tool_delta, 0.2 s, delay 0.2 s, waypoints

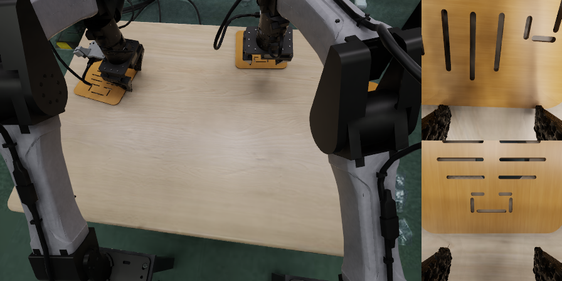R 108 501 455, 1 97 25, 100 0 -6, 65. L -239 531 436, 1 100 4, 27 -4 96, 67. Camera 547, -5 91 42, 100 5 0

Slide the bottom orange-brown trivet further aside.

R499500501500500501499 L497497484506500505499
